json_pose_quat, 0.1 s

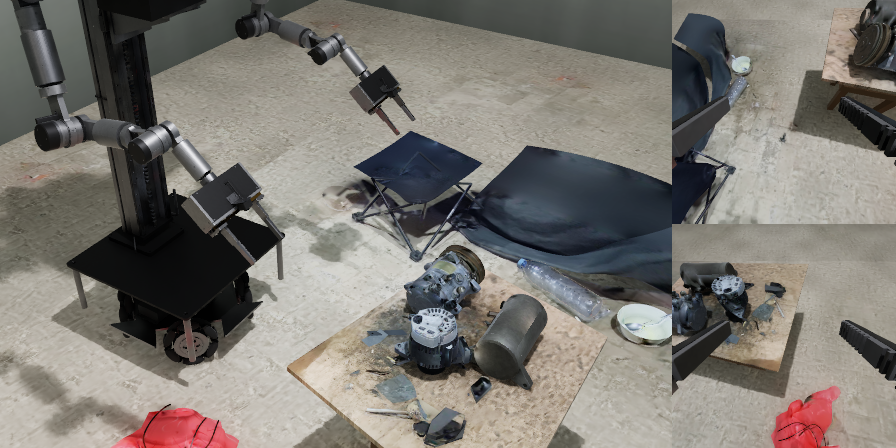R 663 -393 361, 75 0 -66, -1 -100 -1, 92. L 586 399 285, 73 2 -68, 1 -100 -3, 92. Base. Camera 1453 -1388 1281, -43 70 -56, 85 52 0
{"right": {"position": [0.663, -0.393, 0.361], "rotation": [0.004, -0.910, 0.007, -0.414], "gripper": 0.092}, "left": {"position": [0.586, 0.399, 0.285], "rotation": [0.013, -0.917, 0.003, -0.400], "gripper": 0.092}, "base": [0.000, 0.000, 0.000]}

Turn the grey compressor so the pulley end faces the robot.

{"right": {"rotation": [0.004, -0.911, 0.007, -0.413]}, "left": {"position": [0.586, 0.398, 0.285]}, "base": [0.011, -0.001, 0.013]}
